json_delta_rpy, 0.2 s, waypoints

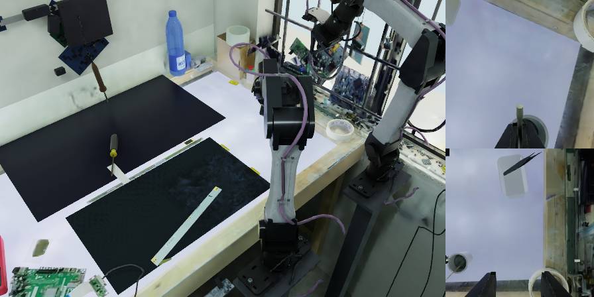R 314 -260 301, 47 0 -89, 0 -100 0, 27. L 296 -127 128, 13 -65 -75, -92 -36 15, 3. Camera -308 659 870, 56 -49 -67, -66 -75 0

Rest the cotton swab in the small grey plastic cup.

{"right": {"position": {"x": -0.2, "y": -0.2, "z": -0.2}, "rotation": {"roll": 0.0, "pitch": 0.1, "yaw": 0.0}, "grip": 0.31}, "left": {"position": {"x": 4.2, "y": -13.2, "z": -2.8}, "rotation": {"roll": 1.1, "pitch": 0.1, "yaw": 0.6}, "grip": 0.00}}
